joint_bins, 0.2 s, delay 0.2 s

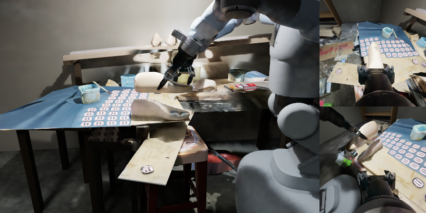R joints 33 28 -80 96 73 -32 -31, 501 -148 92, 19 59 -79, 85 -50 -18, 87. L joints 135 57 -98 -108 -149 0 -66, 562 71 154, 58 0 -82, 6 -100 4, 80. Camera 336 1107 463, 20 -91 -36, -98 -21 0

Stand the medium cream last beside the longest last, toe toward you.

148 126 115 129 73 158 92 214 139 153 129 147 132 116 127 96
